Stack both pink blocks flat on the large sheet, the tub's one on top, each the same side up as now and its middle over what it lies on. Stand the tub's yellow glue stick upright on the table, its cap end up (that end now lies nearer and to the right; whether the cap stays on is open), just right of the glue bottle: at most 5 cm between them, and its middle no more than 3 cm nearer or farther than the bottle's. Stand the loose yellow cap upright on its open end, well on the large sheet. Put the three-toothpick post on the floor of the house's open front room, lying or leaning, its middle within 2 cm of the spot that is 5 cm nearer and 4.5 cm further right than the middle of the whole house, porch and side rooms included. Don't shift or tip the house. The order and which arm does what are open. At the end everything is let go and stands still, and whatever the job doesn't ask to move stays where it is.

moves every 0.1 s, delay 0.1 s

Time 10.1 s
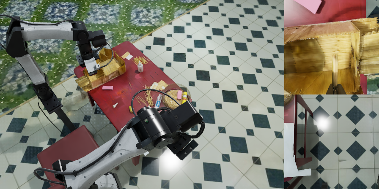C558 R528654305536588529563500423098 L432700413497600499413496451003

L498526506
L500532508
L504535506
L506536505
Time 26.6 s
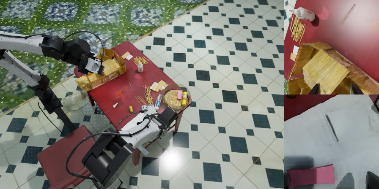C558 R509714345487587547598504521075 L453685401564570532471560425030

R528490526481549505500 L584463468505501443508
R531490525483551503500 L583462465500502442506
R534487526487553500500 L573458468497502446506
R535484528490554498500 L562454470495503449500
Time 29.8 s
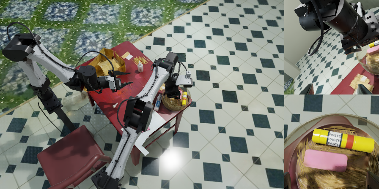C558 R547711386549587503497505400075 L487677384596506527517564425040

R499496501
R499496501
R499496501
R500496500
R500496500
R500496500
R499496501
R499496501
R499496501
R500496500
R500496500
R502505501
R503513502
R505523503500501499500
R506530504
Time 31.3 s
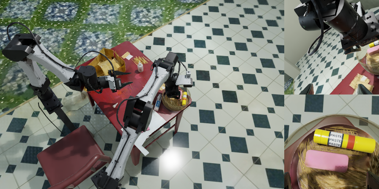C558 R547714386549587503497505400075 L487677384596506527517564425040

R507528504
R507526503
R507522501
R506520500
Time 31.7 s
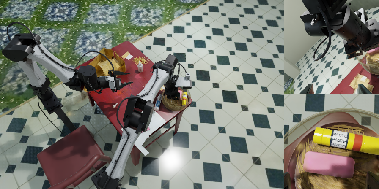C558 R548717388550587505497507400075 L487677384596506527517564425040

R505518498
R505516498
R504516497498500501493
R503516497497500501493
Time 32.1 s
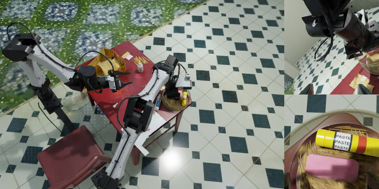C558 R548717388550586505497508400072 L487677384596506527517564425040

R503516497497500501495
R502515497
R501515498
R500515498
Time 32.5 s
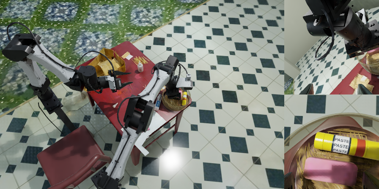C558 R549719388550586505497507400068 L487677384596506527517564425040

R500513498498500501495
R499508499498500500495
R500502499
hold
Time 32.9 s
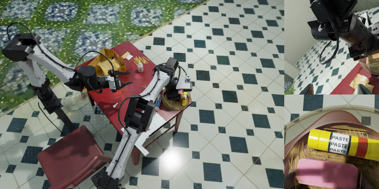C558 R549722387549587503497505400063 L487677384596506527517564425040

R500498500
R500498500
R500498500500500500479
R500498500500500500479
R500498500500500500489
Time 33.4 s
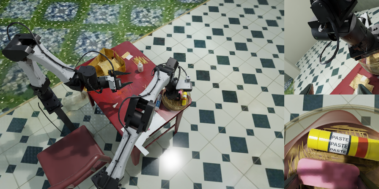C558 R549722387549587503497505400053 L487677384596506527517564425040

R500498500500500500490
R500498500500500500490
R500498500500500500490
R500498500
R501498501
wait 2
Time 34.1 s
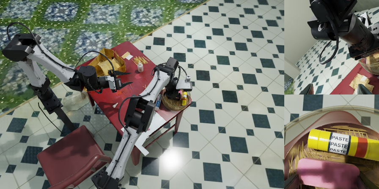C558 R549721388550587504497506400053 L487677384596506527517564425040

hold
R499502499
R500502499
hold
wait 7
